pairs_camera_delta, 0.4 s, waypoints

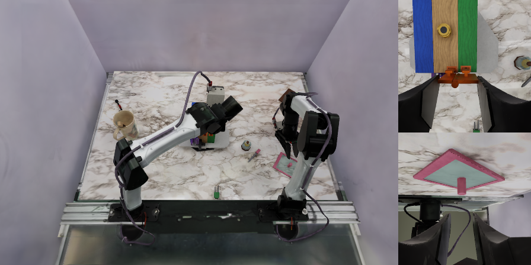R 405 96 964, 10 86 51, 98 -18 11, 31. L 43 -38 864, 1 -26 97, 100 5 1, 51. Camera 951, 1 -50 -87

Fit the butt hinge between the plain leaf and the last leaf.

R: position x=+0 y=+0 z=+0 rotation rx=+0.0 ry=-0.6 rz=+0.0 grip=-1 | L: position x=+0 y=+5 z=+10 rotation rx=+0.4 ry=+0.5 rz=-0.5 grip=-41
